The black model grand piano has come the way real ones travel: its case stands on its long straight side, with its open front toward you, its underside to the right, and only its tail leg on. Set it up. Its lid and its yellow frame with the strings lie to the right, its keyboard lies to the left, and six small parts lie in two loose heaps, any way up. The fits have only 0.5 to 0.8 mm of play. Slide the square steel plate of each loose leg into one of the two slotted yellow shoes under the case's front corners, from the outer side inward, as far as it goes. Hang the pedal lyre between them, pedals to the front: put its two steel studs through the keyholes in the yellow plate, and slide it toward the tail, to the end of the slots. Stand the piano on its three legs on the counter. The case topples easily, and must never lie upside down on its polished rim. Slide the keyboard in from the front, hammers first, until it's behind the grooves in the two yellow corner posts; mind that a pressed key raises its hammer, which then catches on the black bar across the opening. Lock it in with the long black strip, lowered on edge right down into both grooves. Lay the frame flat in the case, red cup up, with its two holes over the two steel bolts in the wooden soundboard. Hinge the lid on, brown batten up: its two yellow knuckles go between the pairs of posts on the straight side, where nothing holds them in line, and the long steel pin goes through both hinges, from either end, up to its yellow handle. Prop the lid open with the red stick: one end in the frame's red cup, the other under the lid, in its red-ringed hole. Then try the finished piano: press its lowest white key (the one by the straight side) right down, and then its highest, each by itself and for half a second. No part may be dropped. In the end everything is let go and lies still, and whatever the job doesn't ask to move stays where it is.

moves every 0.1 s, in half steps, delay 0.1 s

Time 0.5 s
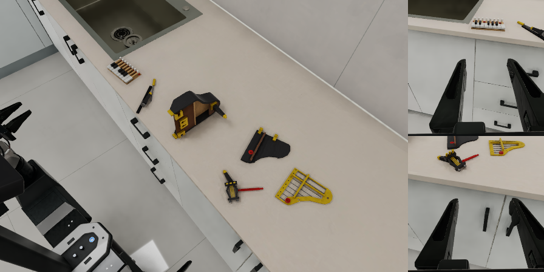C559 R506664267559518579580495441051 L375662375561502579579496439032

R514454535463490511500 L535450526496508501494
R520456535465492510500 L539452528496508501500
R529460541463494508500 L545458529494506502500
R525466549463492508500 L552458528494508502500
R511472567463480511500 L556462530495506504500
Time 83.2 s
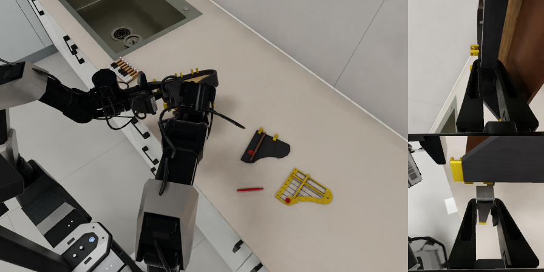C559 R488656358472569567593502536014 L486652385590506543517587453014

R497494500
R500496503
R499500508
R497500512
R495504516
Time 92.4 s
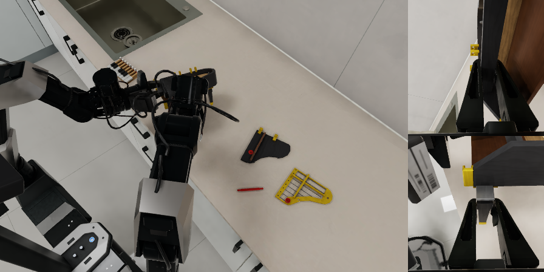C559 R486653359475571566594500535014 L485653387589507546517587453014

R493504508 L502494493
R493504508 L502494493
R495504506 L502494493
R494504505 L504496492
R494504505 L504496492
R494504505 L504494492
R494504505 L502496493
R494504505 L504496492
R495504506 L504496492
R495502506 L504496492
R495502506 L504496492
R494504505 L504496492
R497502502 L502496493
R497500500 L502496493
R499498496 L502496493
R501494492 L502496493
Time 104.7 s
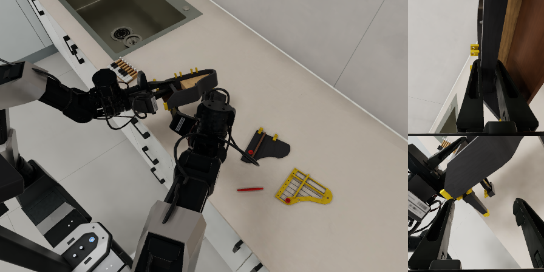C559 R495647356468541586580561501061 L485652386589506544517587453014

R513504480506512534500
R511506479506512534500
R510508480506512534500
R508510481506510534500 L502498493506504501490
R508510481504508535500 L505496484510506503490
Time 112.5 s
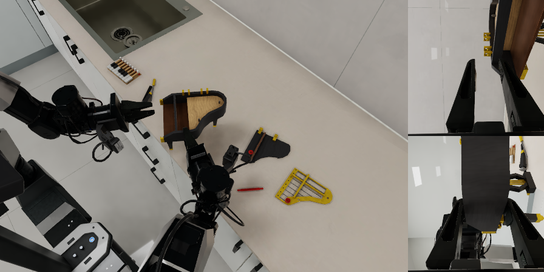C559 R494653345463500593499600499040 L474644359598496520504600500026

L498524504501498507500
L499524506501498507500
L499518506
L500510503
L500508503
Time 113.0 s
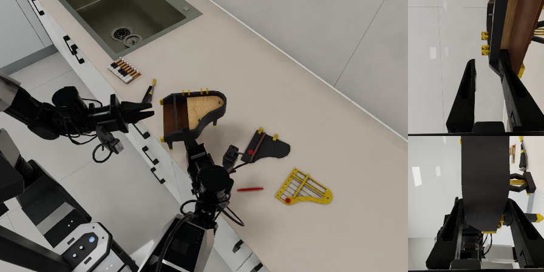C559 R494653345463500593499600499040 L473646359598498520502600500026

L501506502
L501504502
hold
hold
hold
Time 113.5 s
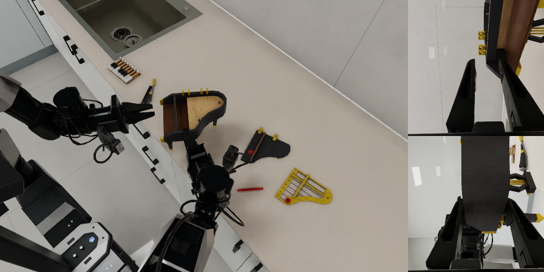C559 R494653345463500593499600499040 L473647359598499520501600500026

R516500498500504500490 L504506505494498502505
R533500497500508500490 L510514510488496504505
R558502493500516500490 L515522513481492507500
R573502489500520500490 L519524515475490510500
R564502491498518501490 L519518511479494506500
R549504492498514501490 L518520514476490506500
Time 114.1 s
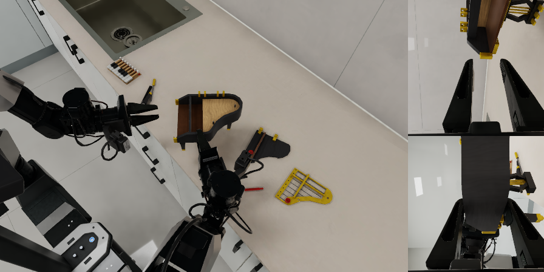C559 R506653343474500596499600499040 L476652362596509525495599484030

R539502492498512501490 L519530518469486509500
R525500496500508500490 L522532518467484510500
R512500499 L520530520469482509500
L516528518469480509500
L513528517469480509500
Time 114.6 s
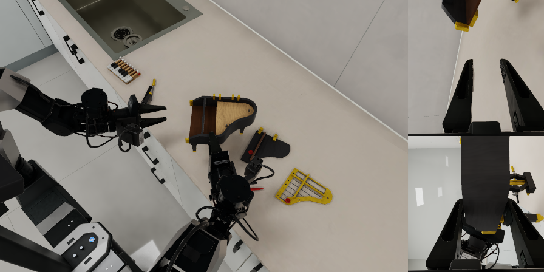C559 R511653342478500598499600499040 L480662367590526535491589456030

L512526519472478506500
L510526520474478505500
L506526518474478505500
L503524518475476507500
L501520517476474506500
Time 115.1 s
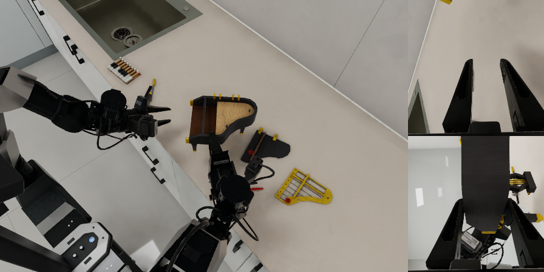C559 R511653342479500598499600499040 L481669371579542544497575434030

L501520517475474504500
L498520517478474504500
L496518518480474503500
L495516516481472502500
L493516518483472501500
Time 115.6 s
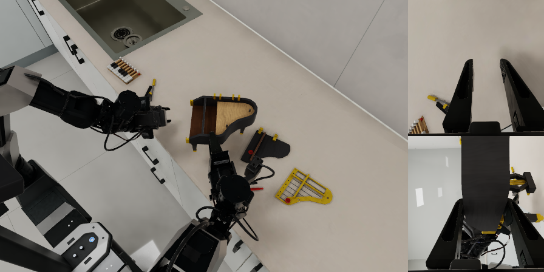C559 R511653342479500598499600499040 L479675376566554553512561422030

L492514516486472501500
L488512517486470501500
L487510515487470500500
L487508515487472500500
L485506514489472499500
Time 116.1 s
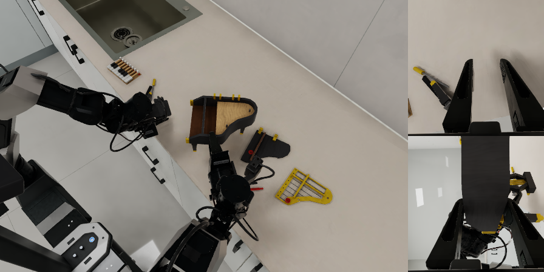C559 R511653342479500598499600499040 L475679380550562560533551420030

L485504517492470499500
L482502516493470498500
L481502515493470498500
L480498513496470498500
L481496515498472497500
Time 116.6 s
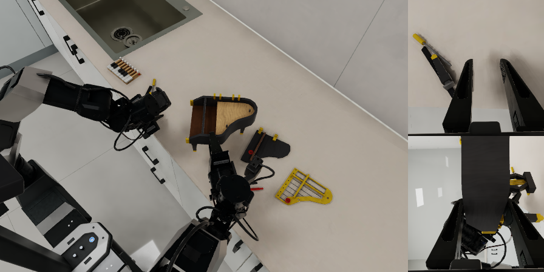C559 R511653342479501598499600499040 L469680384533566568554546430030

L480496513499472496500
L478494514499472496500
L479492512501474494500
L477490513502472493500
L477488513504474495500
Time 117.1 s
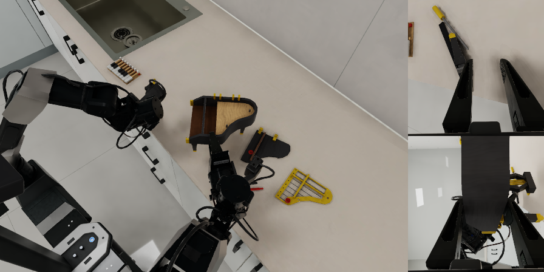C559 R511653342479501598499600499040 L463679387517565574572543446030

L477488513504474495500
L479486512505476494500
L480486510505480494500
L488490507504486495500
L489490506505488496500
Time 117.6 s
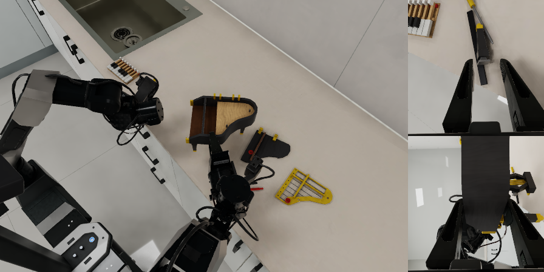C559 R511653342479501598499600499040 L457676390505561579582542462030

L491492505505488496500
L491492505504490495500
L491492505504490495500
L491490505505492496500
L495492504505492496500
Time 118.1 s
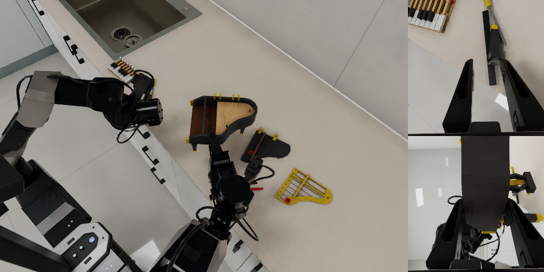C559 R511653342479501598499600499040 L454674391500558582586541471030

L498496501
hold
hold
hold
hold
hold
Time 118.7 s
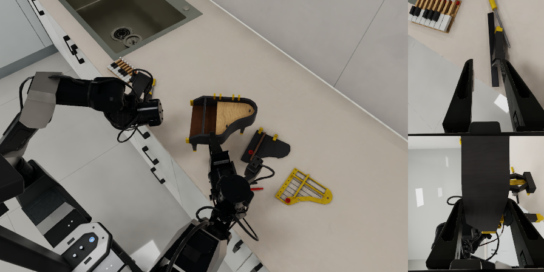C559 R511653342479501598499600499040 L454674391498557582588541474030

hold
hold
L500500500497504502524
L498502501494506505524
L499504506489514511514
L499506511485518519500
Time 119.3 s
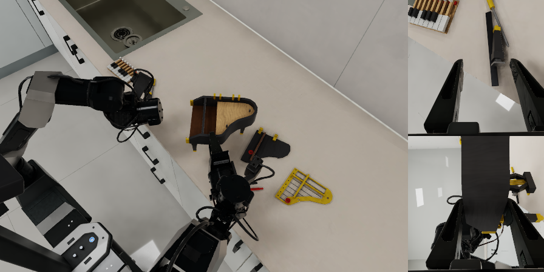C559 R511653342479501598499600499040 L454674391500560580584544467054

L497506512485522519500
L500506513483524518500
L499504511485526517500
L501502512485526517500
L500502510487528515500
